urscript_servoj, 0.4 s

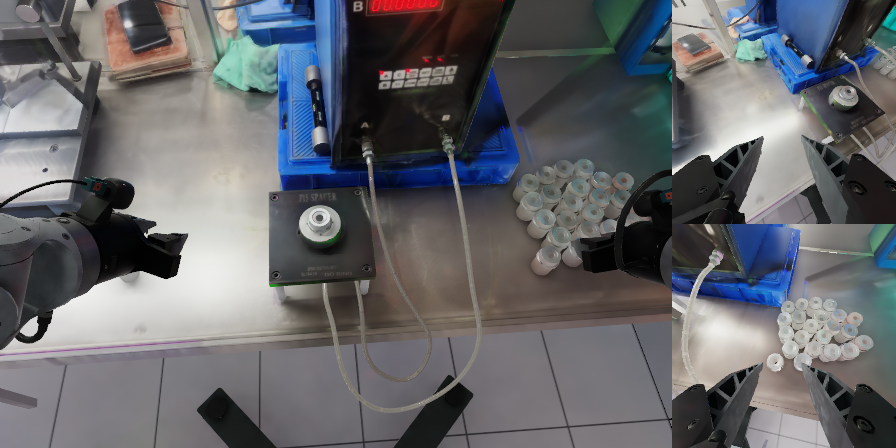R joints 2 14 -9 -123 97 47 -13, 388 -357 127, 58 12 -81, 18 -98 -1, 44. L joints 153 1 -156 -133 -114 49 29, 396 202 182, 57 -28 -77, -43 -90 1, 45. Camera 102 7 715, 49 -3 -87, -5 -100 0
servoj([0.0336, 0.2451, -0.1625, -2.1540, 1.6843, 0.8214, -0.2189]) # right
rq_move(118) # right
servoj([2.6764, 0.0180, -2.7281, -2.3276, -1.9921, 0.8489, 0.5026]) # left
rq_move(117) # left

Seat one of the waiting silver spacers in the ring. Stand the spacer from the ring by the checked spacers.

servoj([0.0300, 0.1829, -0.1695, -2.1376, 1.7754, 0.8388, -0.3209]) # right
servoj([2.6775, 0.1554, -2.7280, -2.3065, -2.1259, 0.8037, 0.6202]) # left
rq_move(121) # left
